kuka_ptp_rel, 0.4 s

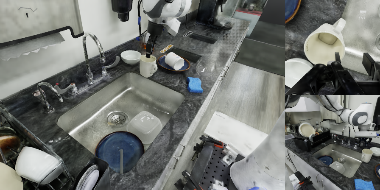R joints 3 14 -23 -110 10 131 -46, 612 -200 166, 14 -1 -99, -33 94 -6, 42. Camera 214 446 531, 41 -64 -65, -81 -59 6

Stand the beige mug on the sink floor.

PTP_REL {A1 0.04, A2 0.03, A3 -0.03, A4 0.02, A5 0.03, A6 0.08, A7 0.00}
GRIP(41.7)
